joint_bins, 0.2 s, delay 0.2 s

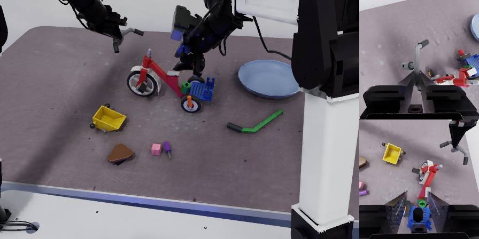R joints 28 109 95 -43 -26 -66, 388 -7 164, 20 63 -75, 94 8 32, 38. L joints -9 118 110 -50 14 11, 512 188 156, 46 -31 -83, -41 -90 11, 10. Camera -250 -122 550, 74 13 -66, 17 -99 -1

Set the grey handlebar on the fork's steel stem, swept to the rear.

128 128 128 128 128 127 111 118 119 124 127 126 100 0
